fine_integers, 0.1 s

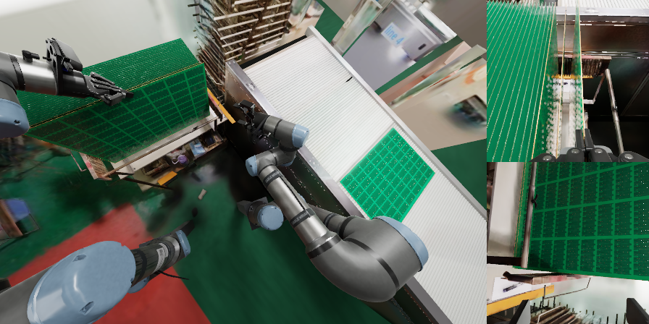R 512 -276 124, 74 50 -45, 41 19 89, 88. L 641 108 187, 19 -69 -70, -95 -31 4, 3. Camera 182 -100 674, 18 -23 -96, -32 -93 16
51205,-27600,12430,11650,20294,13007,8757,64058,10802,18653,20531,-14601,8227,344

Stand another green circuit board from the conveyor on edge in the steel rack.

51207,-27597,12431,11661,20300,13004,8727,63961,10835,16540,20534,-14607,8249,36
